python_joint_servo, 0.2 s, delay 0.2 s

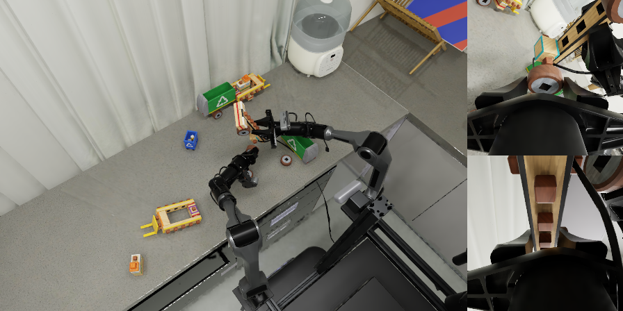R joints 16 103 -70 -54 -53 39, 440 -22 270, 48 87 11, -86 49 -15, 31. L joints -14 105 -68 82 -56 66, 397 21 183, 33 -91 -25, -48 -39 78, 51. Camera -135 486 1302, 43 -30 -85, -58 -81 0
right.servo_j([0.277, 1.801, -1.225, -0.942, -0.923, 0.674])
right.gripper.move(0.031)
left.servo_j([-0.246, 1.829, -1.189, 1.434, -0.976, 1.160])
left.gripper.move(0.051)

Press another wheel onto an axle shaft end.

right.gripper.move(0.000)
left.servo_j([-0.244, 1.829, -1.189, 1.420, -0.980, 1.160])
left.gripper.move(0.010)
